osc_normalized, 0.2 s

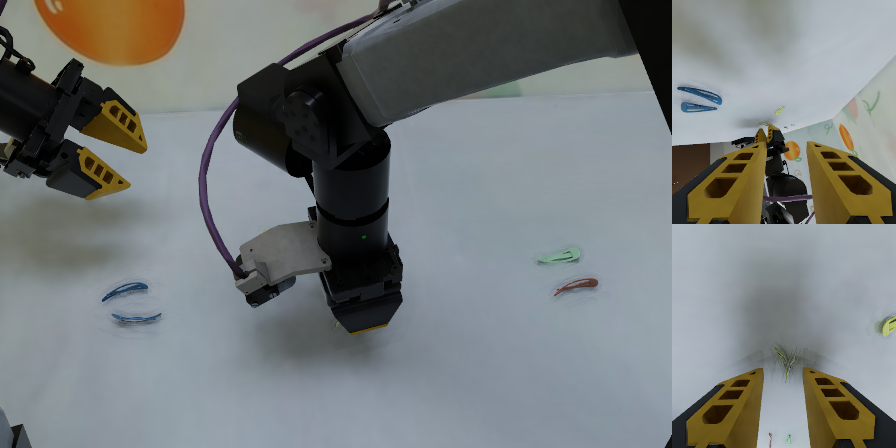R 229 -6 26, -3 -2 -100, 98 20 -4, 35. L 352 202 96, -6 -73 -69, 92 -30 25, 35. Camera -113 36 530, 65 -5 -76, -7 -100 0

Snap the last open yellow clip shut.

[0.011, 0.003, -0.020, -0.005, 0.000, 0.007, 0.24, 0.000, 0.000, 0.000, 0.000, 0.000, 0.000, 0.23]
